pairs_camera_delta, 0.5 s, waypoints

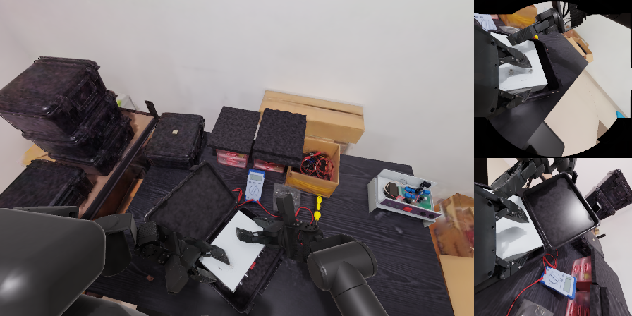R 32 230 749, -69 3 73, 71 -18 68, 80. L -50 337 665, 70 55 46, -62 78 1, 60. Camera 861, 0 -59 -81

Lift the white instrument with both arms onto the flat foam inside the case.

R: position x=+2 y=-6 z=-2 rotation rx=+0.0 ry=-0.1 rz=+0.5 grip=-2 | L: position x=-4 y=+1 z=-4 rotation rx=-0.2 ry=-0.4 rz=+0.0 grip=-3
